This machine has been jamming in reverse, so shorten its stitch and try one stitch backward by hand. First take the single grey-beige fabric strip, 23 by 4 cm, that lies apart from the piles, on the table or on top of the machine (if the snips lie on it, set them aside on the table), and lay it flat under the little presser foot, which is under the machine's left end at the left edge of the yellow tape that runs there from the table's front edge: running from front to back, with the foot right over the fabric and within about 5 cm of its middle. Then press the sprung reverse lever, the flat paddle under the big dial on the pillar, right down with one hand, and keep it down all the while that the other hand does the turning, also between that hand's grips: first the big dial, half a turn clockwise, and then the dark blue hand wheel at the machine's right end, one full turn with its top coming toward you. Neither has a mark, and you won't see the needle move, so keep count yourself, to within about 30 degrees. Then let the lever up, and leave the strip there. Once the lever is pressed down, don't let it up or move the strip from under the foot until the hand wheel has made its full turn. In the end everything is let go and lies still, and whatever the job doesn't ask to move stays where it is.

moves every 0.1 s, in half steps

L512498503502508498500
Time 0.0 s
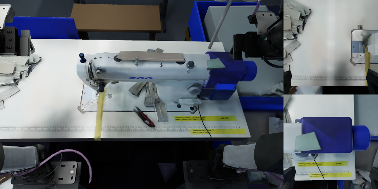C558 R581613356502588547600498499090 L414613354499587548600499503090

L522498503504514498500
L544496505508530497500
L566494504512542495500
L584488503516550493495
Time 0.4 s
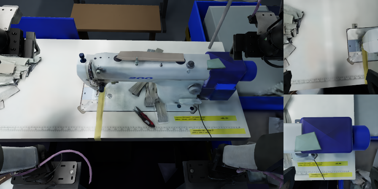C558 R581613356502588547600498499090 L417614355504587549600498495090

L590484502519554491495
L590482502519556491494
L590484502519556491500
L592486504519558491500
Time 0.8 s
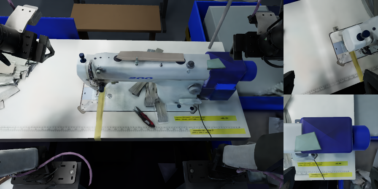C558 R581613356502588547600498499090 L431613356522583552594496466083

L592486502519558491500
L592484502519558491495
L592486502519558491495
L592490506517558491495
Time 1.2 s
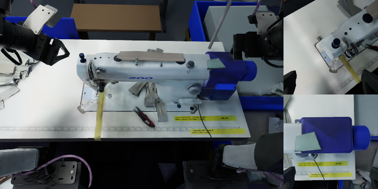C558 R581613356502588547600498499090 L444611356538578549581497442077

L592496508515558491500
L593502514513558491500
L593504514511560491500
L593504516511560493495
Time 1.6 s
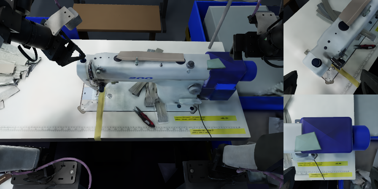C558 R581613356502588547600498499090 L457614358552576539562498422075

L593502518511560493495
L593498524512560493495
L592498526511560493500
L588506528507560492500
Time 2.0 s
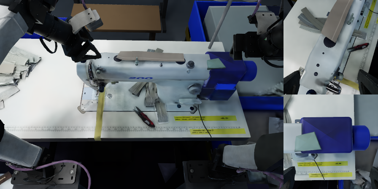C558 R581613356502588547600498499090 L470617363561575525538499408069

L583510523504556494500
L561508510500546494500
L552504501498538496500
L544498499498532496500
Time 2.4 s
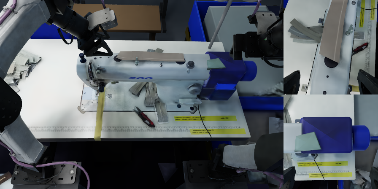C558 R581613356502588547600498499090 L479620369565575513518501402069

L542498499496530494500
L538502494494526496500
L533504492492522495500
L525498488492516495500
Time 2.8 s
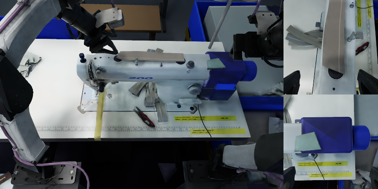C558 R581613356502588547600498499090 L484622371565575507509501400069

L523496487492514493500
L521496489494512494500
L524496494494512494500
L526498496494512494500
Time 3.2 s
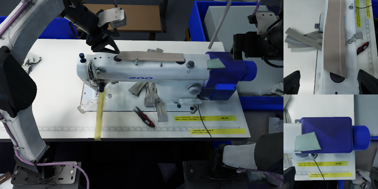C558 R581613356502588547600498499090 L485622372566575505505502400069

L524498496492510493500
L519496489492510493500
L515496485492508495500
L513494483492508493500
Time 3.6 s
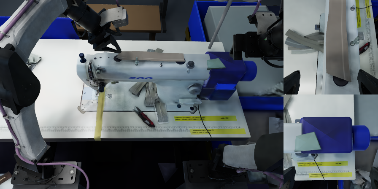C558 R581613356502588547600498499090 L486622373566575504504502400069

L513494485492506493500
L513494485492506493500
L511496487494504496500
L507498490496504498500
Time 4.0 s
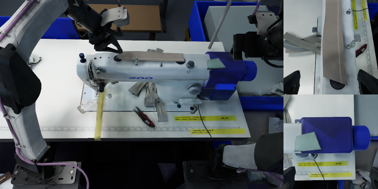C558 R581613356502588547600498499090 L488621372567574501502500400069

L502498494
hold
hold
hold
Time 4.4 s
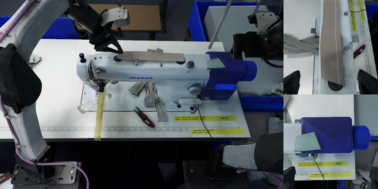C558 R581613356502588547600498499090 L488621371568574500501499400069

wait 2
L505508508504498498495
L513514515506498498495
L519530509
L524538502
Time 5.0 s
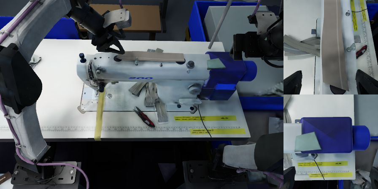C558 R581613356502588547600498499090 L490624372568573500500500400064

L522540499
L516524501
L508510505506496498500
L502504504506494498500
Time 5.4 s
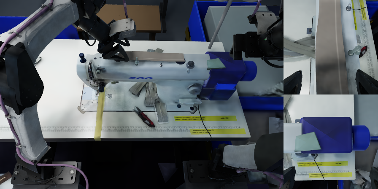C558 R581613356502588547600498499090 L493631371568573497499498400064

L498504500506496500500
L498506496504496500500
L498498496506496500500
L498496496506496500500
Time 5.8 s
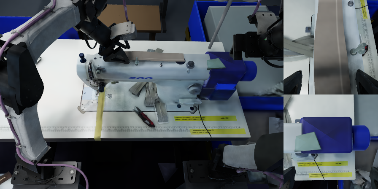C558 R581613356502588547600498499090 L493634371568573497499497400064

L496496496504496500500
L496496494504496500495
L496496494504496502495
L494496496504496502492
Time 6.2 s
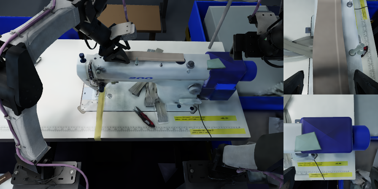C558 R581613356502588547600498499090 L493634371568573497499497400059

L494496498504496502492
L494496498504496502492
L494496500504496502492
L494496500504496502492
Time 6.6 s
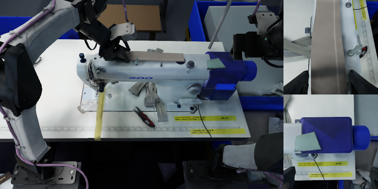C558 R581613356502588547600498499090 L493634370568573497500497400046

L494496502504496502492
L496496502504498502492
L498496502504498502492
L500496502502500500492
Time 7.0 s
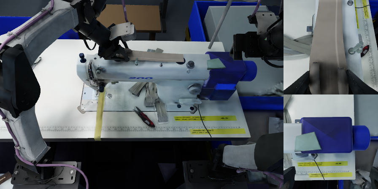C558 R581613356502588547600498499090 L493633370567574499501498400039

L500498500500500500495
L500498498500500500495
L502498498500500498506
hold
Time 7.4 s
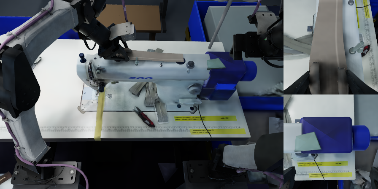C558 R581613356502588547600498499090 L492633371567574500501499400039

hold
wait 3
L506482496496502494500
L511466493495502486500
L516428493496502474500
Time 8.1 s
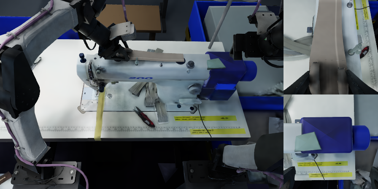C558 R581613356502588547600498499090 L493632370569572499501498400039

L520396495496502464500
L524366500497500456500
L524354500497500452500
L524354502497498452500
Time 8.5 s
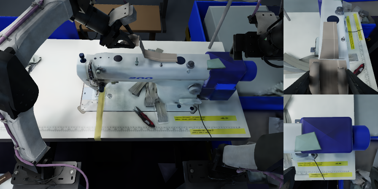C558 R581613356502588547600498499090 L498615370582558500500499400039

L526358502495498452500
L530358506497500452500
L534354508499500450500
L531366492503500456500
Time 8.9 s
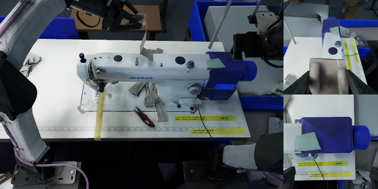C558 R581613356502588547600498499090 L502596371592539501502497400039

L526380474504500462500
L512416445506500476500
L505452424503502488500
L499482422
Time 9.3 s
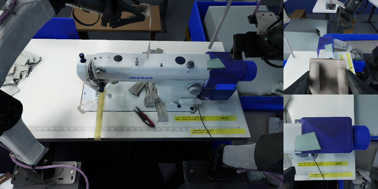C558 R581613356502588547600498499090 L504584361596529501502498400039

L495498428500498502500
L494510431502496504500
L494512435504494506500
L490526441505494510500
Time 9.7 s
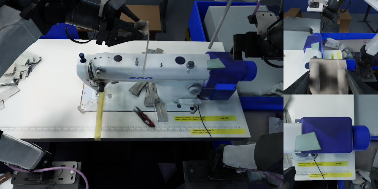C558 R581613356502588547600498499090 L502585345595530499500497400039

L487536447507494514500
L485546455505494516500
L482568467505496522500
L479582479504498526500
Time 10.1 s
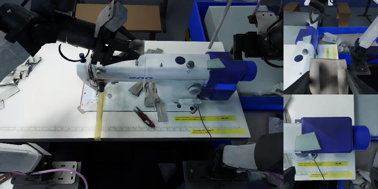C558 R581613356502588547600498499090 L500591335593536500500499400039

L483584489504498524500
L482592499504498526500
L480594505506498526500
L481584511508498525500
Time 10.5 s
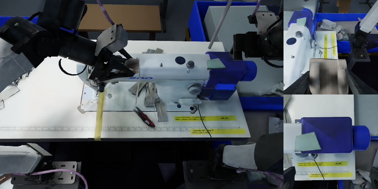C558 R581613356502588547600498499090 L497604332588547500501498400039

L479586513508498527500
L477588513508498527500
L479582513506500524500
L477586513506500526500
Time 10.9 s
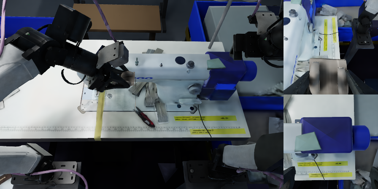C558 R581613356502588547600498499090 L494617332582557500501499400039

L477588515506500526500
L477588515506498526500
L479582513504498524500
L485568515505500520500
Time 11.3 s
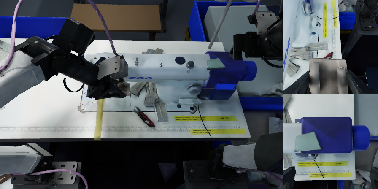C558 R581613356502588547600498499090 L491629332575566500502498400039

L489556515505500516500
L493548516505502514500
L493544516505502512500
L495540514503502512500
